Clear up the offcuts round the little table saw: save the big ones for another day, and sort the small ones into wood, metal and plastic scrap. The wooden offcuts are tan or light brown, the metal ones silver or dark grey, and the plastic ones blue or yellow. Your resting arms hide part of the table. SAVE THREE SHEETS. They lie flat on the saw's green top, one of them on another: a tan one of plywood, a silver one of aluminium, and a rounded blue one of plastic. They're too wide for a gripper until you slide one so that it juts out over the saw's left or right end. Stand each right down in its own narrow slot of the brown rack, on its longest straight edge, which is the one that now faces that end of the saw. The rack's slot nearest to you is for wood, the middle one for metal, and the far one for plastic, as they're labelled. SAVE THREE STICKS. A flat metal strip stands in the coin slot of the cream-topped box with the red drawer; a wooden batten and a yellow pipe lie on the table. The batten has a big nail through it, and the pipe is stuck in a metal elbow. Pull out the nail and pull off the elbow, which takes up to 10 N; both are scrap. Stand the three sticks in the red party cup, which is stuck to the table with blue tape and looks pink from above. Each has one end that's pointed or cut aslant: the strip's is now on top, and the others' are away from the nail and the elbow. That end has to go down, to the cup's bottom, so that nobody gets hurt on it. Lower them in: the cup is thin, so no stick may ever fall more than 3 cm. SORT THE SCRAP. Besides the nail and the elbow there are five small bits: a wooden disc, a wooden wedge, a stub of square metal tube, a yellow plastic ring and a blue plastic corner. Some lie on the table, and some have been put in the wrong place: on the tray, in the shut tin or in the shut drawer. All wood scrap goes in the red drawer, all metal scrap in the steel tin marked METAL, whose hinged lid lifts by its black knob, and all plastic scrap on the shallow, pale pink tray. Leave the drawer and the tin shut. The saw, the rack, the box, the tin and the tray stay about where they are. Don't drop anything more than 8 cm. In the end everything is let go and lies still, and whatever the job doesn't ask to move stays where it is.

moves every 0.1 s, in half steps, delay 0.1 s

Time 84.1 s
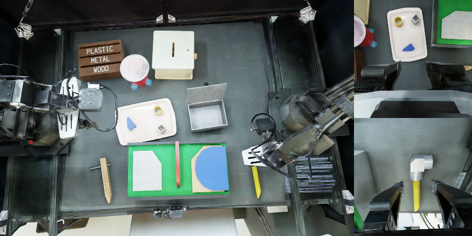C579 R567704256500600499599500512052 L442661283540592500490504599042

R514560511 L548472457460468443500
R516554513505498497500 L552472453454468444500
R516536513505498497460 L554470454449470449500
R514522513505498497460 L557472452444474452500
R514514513507498497462 L558472453441476458500
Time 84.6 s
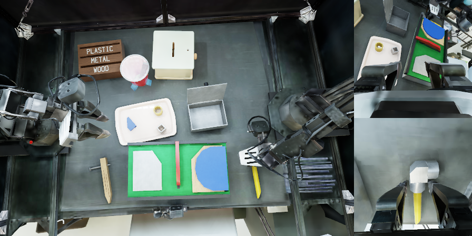C579 R567713256500600499599500511028 L455651272579560489474550583042

R516510513507498497473 L561476451436478463500
R516512513507498495473 L559474449433484466500
R514512513505498495473 L559474451433486468500
R514510513505498497490 L558472453430488472500
R514510513505498495490 L558470453428490473500
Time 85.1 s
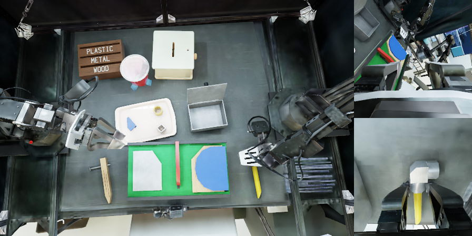C579 R567713256499600499599501512028 L467642262594528480484588544042

R509482508503498496490 L556470456434496474500
R503454505502500498490 L553466460442500474500
R485424501494500509490 L542484472468502485500
R473412501486502518490 L534492482489502492500
R447412508476504536490 L520502492
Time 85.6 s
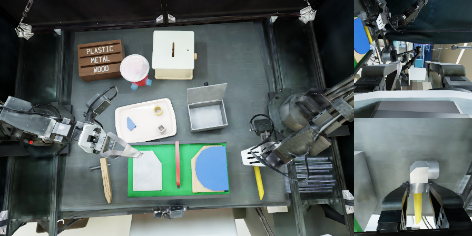C579 R566704256497600496599503511028 L479634254597502477498600500042

R426414512467506551490 L509506496
R406410512465504564490 L502504498
R396404512466504569490
R388392508471502572490 L500504498
R382384507477502573490 L502506500
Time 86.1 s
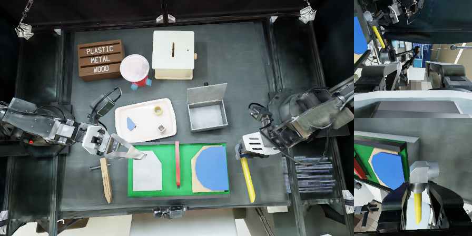C579 R546681256455585472588547501028 L480634254597501477499600499042

R382386507486502569490 L500504498
R382388507491502565490 L500504498
R383384505495500564490 L502504500
R382384507500500563490 L502504500
R383384505502500564490 L500506498
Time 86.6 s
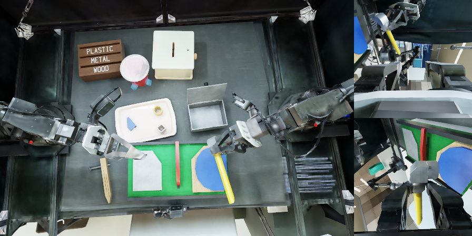C579 R521657258420549466555583492028 L480634254597501477499600499042

R383382503503500564490 L502506500
R379390502508500563490 L500504498
R376404506508502561490 L502504500
R389440504509502549490 L502504500
R403470505510502541490 L502506498
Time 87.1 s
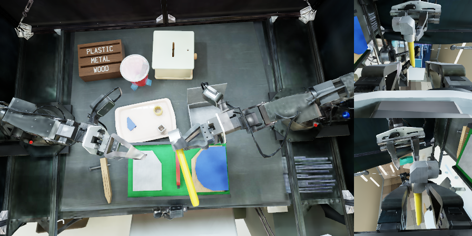C579 R492633260405508469510599496028 L480634254597501477499600499042

R443486499507500524490 L502504498
R476490499505498513490 L502506500
R495490495505498507490 L502504500
R499490496 L502506500
R501490496 L500504498
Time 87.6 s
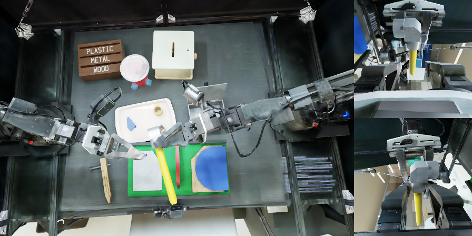C579 R484633260405500469501600499028 L481634254597501477499600499042

R501492496 L500506498
R501490496 L502506500
R501494496 L500506498
R501492496 L500506498
R501492496 L500506500
R501492496 L500506498
R501492496 L500506498
R501492496 L500506498
R501492496 L518506500506502501500
R501492496 L535506499508504502500
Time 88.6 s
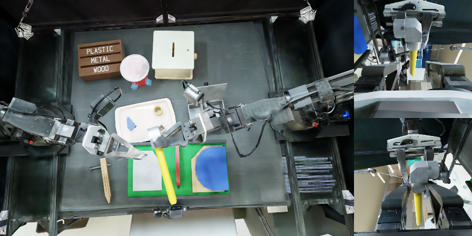C579 R484633260405500469501600499028 L481633253597501476499600499042

R501492496 L549506498510502502500
R501494496 L557506501510500502500
R501494496 L552504496
R503496496 L544504497
R501494496 L527504499502500500460
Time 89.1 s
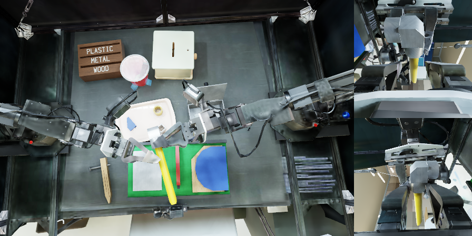C579 R484633260405500469500600499028 L491634251597503474498600502042

R501492496 L511504504502500498460
R501496496 L505504507504498499473
R501494496 L502506509504498501485
R503492496 L502506509504498501485
R503494496 L502508509502498500485
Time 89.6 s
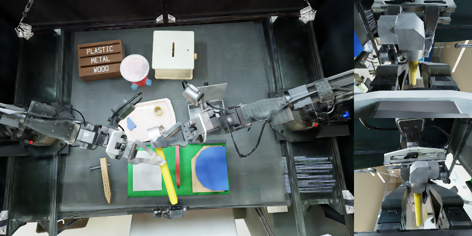C579 R484633260405500469500600499028 L493634250596502473498600502016

R496496511500502502490 L501506494502500500490
R494498521500504502490 L498506477504504501490
R487496542500510502490 L496506460504510501490
R482498560498514500490 L492508449504512501490
R485498556500512500490 L493508456504512501490
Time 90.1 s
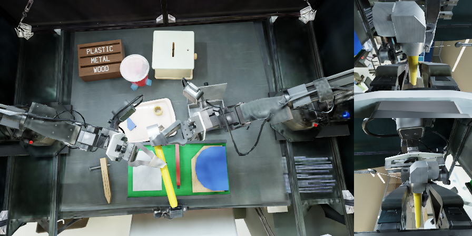C579 R483633265404500473500600499028 L492634246596502471498600502017

R490496539500508502490 L493506464504510499490
R493498527500506502490 L495502473504506499490
R495498525500506500490 L495502474502506498490
R495498525500506500490 L496502477504506499490
R496498522 L497500483
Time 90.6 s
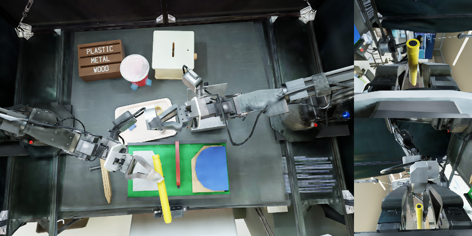C579 R481633272402500478500600499028 L491634240594503466498600503017

R498498510 L498502489
R498498512500502500490 L498504489
R498498510500504500490 L498502489502502498490
R497494516 L496500487
R497496514 L496498487502504498490
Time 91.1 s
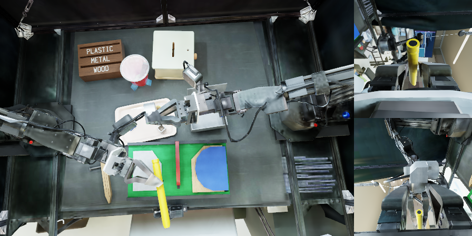C579 R480633276402500481500600498028 L491634238593503464498600503017

R498496510 L498500491
R499498504 L499502496
hold
hold
hold
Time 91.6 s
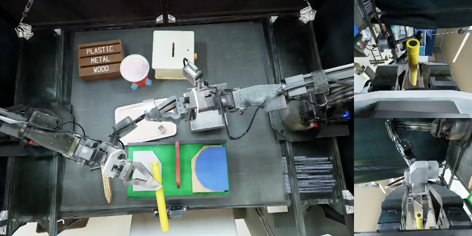C579 R480633277402500482500600499028 L490634237593503463498600503017

R510514502517502497490 L494506527512496502490
R519530506532504492490 L489510557517490506490
R531544508554502486490 L475516603530480512490
R540546512565498482490 L465522636541474518490
R542548513571494482490 L457526651546470524490
R544552513575492480490 L453528652547468528490
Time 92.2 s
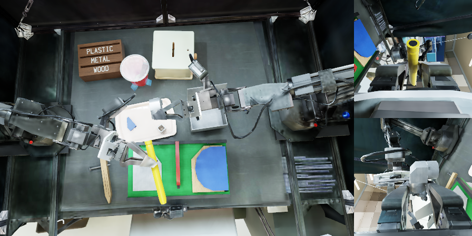C579 R484640280402514485508594533028 L486636253595516474489597521017

R542552515575488480490 L453526652547464530490
R542554515572486478490 L454522650545464529490
R544554517572482478490 L455516652545460531490
R543554519572480476490 L455514652544460535490
R543554519572476476490 L455518652541458541490
